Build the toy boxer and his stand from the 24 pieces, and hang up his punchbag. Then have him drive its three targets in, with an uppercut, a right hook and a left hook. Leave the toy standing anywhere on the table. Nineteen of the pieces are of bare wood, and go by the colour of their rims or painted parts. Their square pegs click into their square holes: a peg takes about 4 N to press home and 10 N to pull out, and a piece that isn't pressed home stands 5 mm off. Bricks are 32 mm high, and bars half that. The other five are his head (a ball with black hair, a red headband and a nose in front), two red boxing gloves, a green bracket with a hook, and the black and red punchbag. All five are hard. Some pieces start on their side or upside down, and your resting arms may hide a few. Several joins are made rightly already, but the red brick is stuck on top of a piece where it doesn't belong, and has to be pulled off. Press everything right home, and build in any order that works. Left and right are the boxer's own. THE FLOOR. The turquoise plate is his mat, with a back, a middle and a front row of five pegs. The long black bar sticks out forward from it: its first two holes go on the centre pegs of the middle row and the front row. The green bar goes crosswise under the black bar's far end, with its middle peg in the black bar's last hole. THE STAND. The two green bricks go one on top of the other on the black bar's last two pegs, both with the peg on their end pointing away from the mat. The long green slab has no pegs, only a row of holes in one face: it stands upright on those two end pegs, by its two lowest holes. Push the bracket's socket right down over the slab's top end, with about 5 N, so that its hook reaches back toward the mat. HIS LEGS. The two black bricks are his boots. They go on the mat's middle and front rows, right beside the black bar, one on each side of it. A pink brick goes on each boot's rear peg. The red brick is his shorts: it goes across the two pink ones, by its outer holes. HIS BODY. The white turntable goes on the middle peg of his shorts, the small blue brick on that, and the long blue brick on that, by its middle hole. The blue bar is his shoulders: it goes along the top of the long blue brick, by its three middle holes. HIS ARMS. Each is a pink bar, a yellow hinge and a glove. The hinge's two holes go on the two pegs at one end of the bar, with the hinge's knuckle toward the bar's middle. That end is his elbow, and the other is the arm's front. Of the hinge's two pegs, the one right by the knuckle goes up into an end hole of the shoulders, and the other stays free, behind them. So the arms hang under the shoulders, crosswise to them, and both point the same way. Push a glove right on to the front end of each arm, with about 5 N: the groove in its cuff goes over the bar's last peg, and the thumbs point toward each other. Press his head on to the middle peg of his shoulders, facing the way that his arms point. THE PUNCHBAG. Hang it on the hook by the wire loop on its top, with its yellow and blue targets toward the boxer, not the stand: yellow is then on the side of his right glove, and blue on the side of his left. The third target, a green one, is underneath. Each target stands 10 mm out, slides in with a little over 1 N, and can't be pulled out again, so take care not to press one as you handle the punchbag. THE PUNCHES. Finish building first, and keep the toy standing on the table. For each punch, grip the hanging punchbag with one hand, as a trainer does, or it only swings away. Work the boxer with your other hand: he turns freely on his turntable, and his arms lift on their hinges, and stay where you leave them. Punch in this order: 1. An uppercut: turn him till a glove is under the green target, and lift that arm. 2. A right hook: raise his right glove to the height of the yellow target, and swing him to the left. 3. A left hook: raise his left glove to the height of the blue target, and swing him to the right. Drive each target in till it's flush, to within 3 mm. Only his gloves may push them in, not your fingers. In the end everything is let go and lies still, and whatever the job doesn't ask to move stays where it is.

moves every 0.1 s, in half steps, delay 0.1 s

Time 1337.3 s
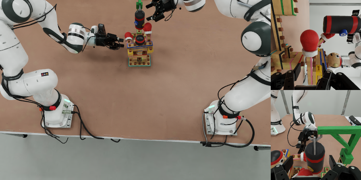C570 R512710447414550499498498600088e616627351 L481748424599501485501400501056e364647392

R444538523496500500500 L548506500
R456530526496500502492 L534506504500498498492
R464522526496502502492 L524506506500498498492
R472514526498502504492 L514506506500498496493
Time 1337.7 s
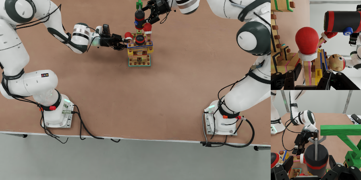C570 R507714446414552498497498600088e614629353 L487747422599501484502400500055e367648393

R476508524 L510506506
R480504522 L506506506
R480504520 L506506506
R480504520 L506504506
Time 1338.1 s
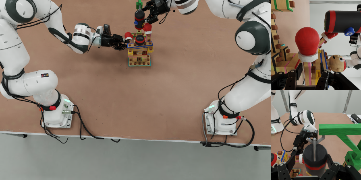C570 R506715447414552499497498600080e613629354 L488748423599501484501400501047e368648393

R480506520 L504504506
R482506518 L504504504
R486506514 L504502504
R492504510498500502460 L502502502500500500460
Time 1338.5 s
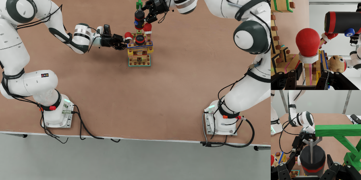C570 R504715449414551499498499600080e612630356 L489748423599500485500400501047e367649394

R496500504500500500460 L502500500500500500460
R500494498500500500460 L500500500502500502460
R502494496500500500460 L500500498502500502472
R504494494500500500460 L500500498500500502474
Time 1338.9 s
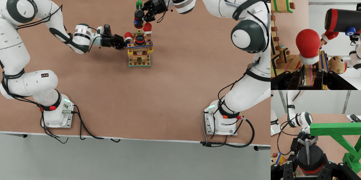C570 R503716450414550499498499600061e611632357 L489748423599500485500400500027e367650395

R504494494500500500460 L500500498500500502474
R504494494500500500460 L500500498500500502474
R504494494
R504494494
R504494494
R504494494
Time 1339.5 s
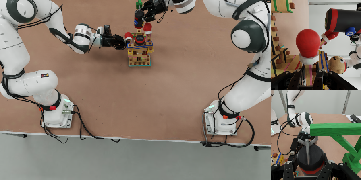C570 R503716450414550499498499600061e611632357 L489748423599500485500400500027e367650395

R504496494
R504500494
R504502494
R504504496
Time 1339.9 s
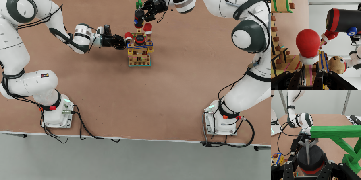C570 R503715450413550499498498600061e611631357 L489748424599500485500400500027e367650395

R502502496
hold
L498500496
L498500496
L498498498504500500490
L500496502510500502490
L498492504524500502490
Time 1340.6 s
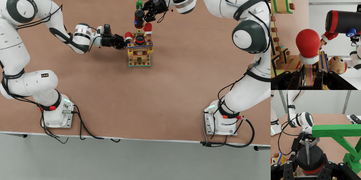C570 R503715449414550499498499600061e612631357 L489748424599500486500400500027e368649394

L498488506534500504490
L498482506546500504490
L498480506552500505490
L498478506558500505490
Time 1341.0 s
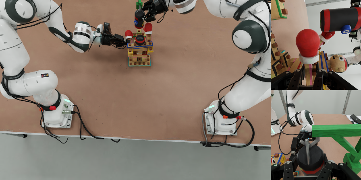C570 R503715449414550499498499600061e612631357 L489747425599504486502401484027e368647392

L496476504558500507490
L496476502560500507490
L496476500560502507490
L496476498560502505490
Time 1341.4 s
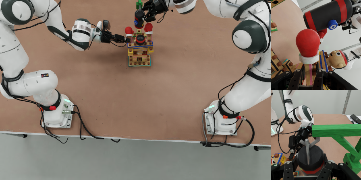C570 R503715449414550499498499600061e612631357 L490744426599510488504409460027e370641387

L496476496560502505490
L496476494558502505490
L496476492558502505490
L496476490560502505490
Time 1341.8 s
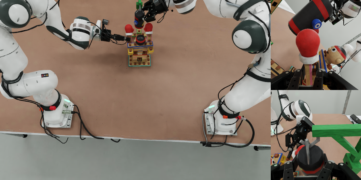C570 R503715449414550499498499600061e612631357 L490740426598517492507427432027e373635379

L496478490560504505490
L502482498546518504490
L508488508532530502490
L512494516518540500490
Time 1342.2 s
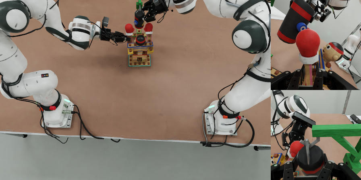C570 R503715449414550499498499600061e612631357 L490737425598521495507447415027e375631373

L514498524510544498490
L514502528502542496490
L516504526496540492490
L514506524494536492490
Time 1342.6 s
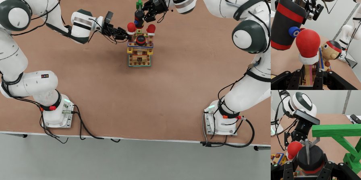C570 R503715449414550499498499600061e612631357 L492735426594526480493454411027e375633376

L514506522492534492490
L512506518494530492490
L510506516494526494490
L508506514494522494490
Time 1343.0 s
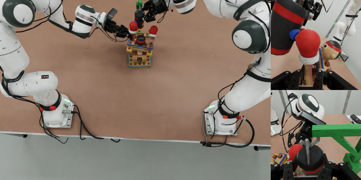C570 R503715449414550499498499600061e612631357 L494736428591525467482454413027e375638383

L506504512494518494490
L504504510494516496490
L502504508494514496490
L500504508494512496490
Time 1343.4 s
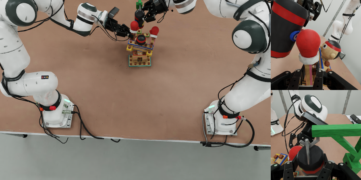C570 R503715449414550499498499600061e612631357 L495736429590525463477454414027e375641386

L500506506494512496490
L498506506494510496490
L498504506494510496490
L496504506494506496490
